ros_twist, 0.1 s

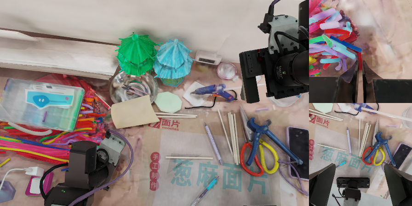R 283 -271 304, 46 2 -89, 1 -100 -2, 87. L 232 128 29, 44 -37 -82, -65 -76 -1, 5. Camera 86 17 798, 40 -8 -91, -20 -98 0

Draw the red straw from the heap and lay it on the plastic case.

right_twist: {linear: {x: 0.000, y: 0.000, z: 0.000}, angular: {x: 0.00, y: 0.00, z: 0.00}}
right_gripper: {position: 0.087}
left_twist: {linear: {x: -0.033, y: -0.015, z: -0.001}, angular: {x: 0.00, y: 0.00, z: 0.00}}
left_gripper: {position: 0.003}
